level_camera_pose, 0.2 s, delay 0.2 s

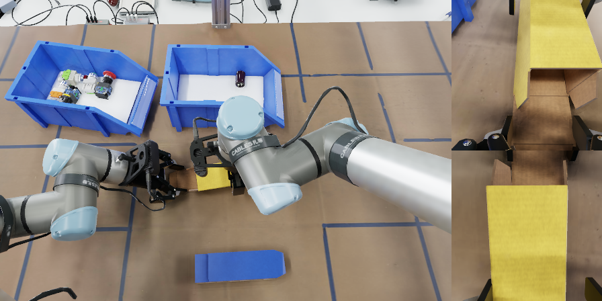R 17 725 298, -2 99 11, -15 -11 98, 88. L -116 760 285, 70 71 12, 16 0 -99, 64. Camera 771, 0 90 44, 100 0 0
R504681325498599511485489598088 L471690321570571512516500401064

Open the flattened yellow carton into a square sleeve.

R504687326500600499485501599088 L471690321569571512516501401059
